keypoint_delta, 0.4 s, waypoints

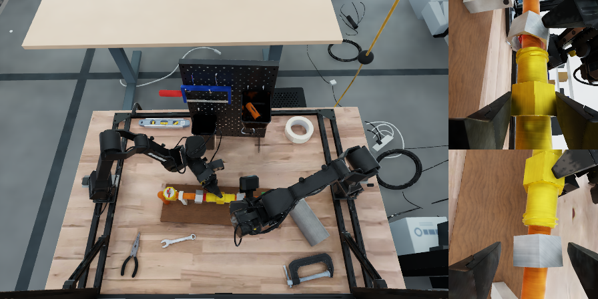R 36 910 255, -39 81 44, -5 -49 87, 63. L -41 915 272, 61 13 -78, -1 -99 -17, 37. Camera 1029, -3 89 45, 100 3 0

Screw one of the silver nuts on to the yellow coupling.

R500507505501503495501499503 L500500499498518502497483495
